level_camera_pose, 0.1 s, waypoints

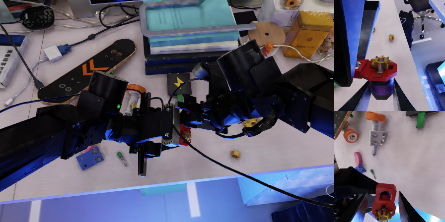R 42 481 246, -59 79 17, 80 58 11, 41. L 14 511 222, 81 58 8, -4 19 -98, 29. Camera 605, 0 87 49, 100 0 0
R511620311441579517580558511041 L504628305581558508496519402029

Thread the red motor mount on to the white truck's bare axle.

R510621311441579517581558511000 L504628305581558508496519402000
